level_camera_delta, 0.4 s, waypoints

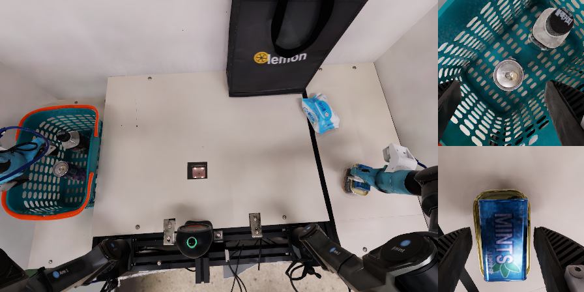R 455 646 86, 5 98 18, 95 1 -31, 62. L -544 604 122, -22 96 17, 65 1 76, 85. Camera 852, 0 96 29, 100 0 0

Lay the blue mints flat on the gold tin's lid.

R501467501500500498501 L500500500499500499501
